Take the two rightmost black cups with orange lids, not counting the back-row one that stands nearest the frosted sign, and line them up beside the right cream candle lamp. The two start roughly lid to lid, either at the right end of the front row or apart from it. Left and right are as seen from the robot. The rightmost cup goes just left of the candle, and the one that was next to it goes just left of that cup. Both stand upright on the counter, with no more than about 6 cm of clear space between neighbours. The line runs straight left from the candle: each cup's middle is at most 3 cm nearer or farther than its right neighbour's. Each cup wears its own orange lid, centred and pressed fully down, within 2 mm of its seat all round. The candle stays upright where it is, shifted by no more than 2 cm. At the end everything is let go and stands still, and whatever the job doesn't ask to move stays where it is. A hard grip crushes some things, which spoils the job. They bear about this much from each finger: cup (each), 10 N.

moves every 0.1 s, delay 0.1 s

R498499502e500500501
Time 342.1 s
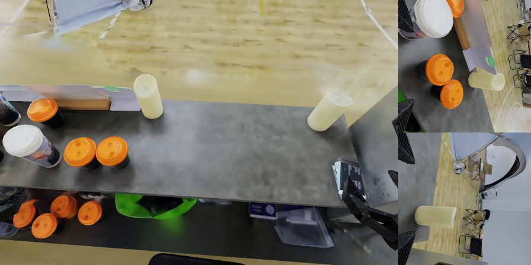C561 R598622298486526595599498515095e578644173 L403624292539558572587501452095e404636195

R494498506501498501500e501502504
R486494512503496502500e502503508
R480492519505495503500e502505512
R472489524506493504500e504506517
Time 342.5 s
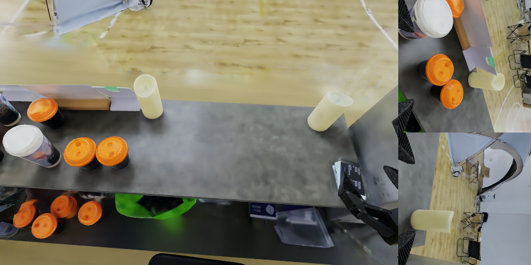C561 R594621301483523596598500518095e578645176 L403624292539558572587501452095e404636195

R465487528507491505500e505507522
R458483531508490506500e507507526
R452481532507488506500e508507530
R445478532508487506500e509506534
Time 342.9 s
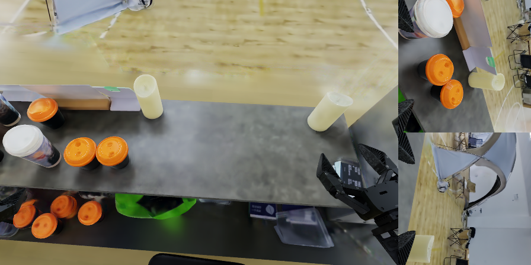C561 R579616313469512594595505530095e579647184 L403624292539558572587501452095e404636195

R439474532508486506500e508505535
R431476528507485506500e508504538
R427474525508485505500e507502538
R421477520506483504500e507500539
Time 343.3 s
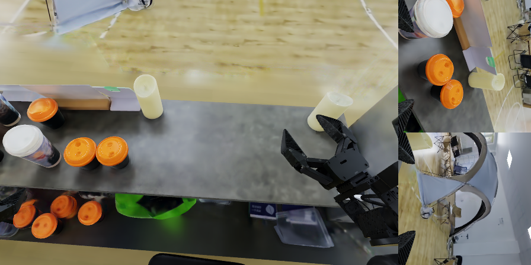C561 R554606324452499588587509548095e582649198 L403624292539558572587501452095e404636195

R418480514505483503500e508498541
R417481508505484503500e507495540
R415488502503483501500e507493539
R416495497501484499500e507491539
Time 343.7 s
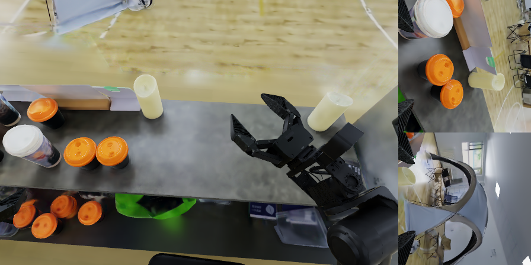C561 R521599329433491574573510567095e585648213 L403624292539558572587501452095e404636195

R420501492500485498500e507489537
R423509486500485497500e507488534
R429518484499487495500e507486532
R435526482498488493500e507485531
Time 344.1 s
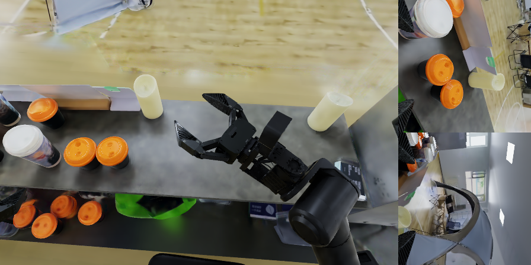C561 R489600325420492559558508581095e587644227 L403624292539558572587501452095e404636195

R443531481498490492500e507484529
R451537481498492491500e507484526
R460542481497493490500e507484523
R468545483497494490500e507484521
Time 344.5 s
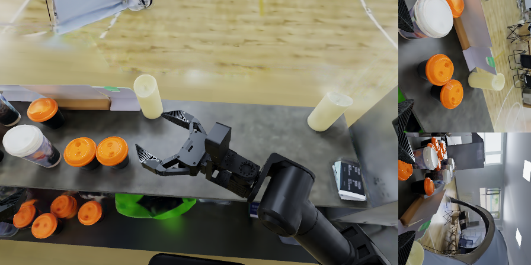C561 R467614317413503548548506587095e589638238 L403624292539558572587501452095e404636195

R477546486498495490500e507484519
R484546488498496490500e507485516
R491543491498498491500e506486514
R495539493498499492500e506488512
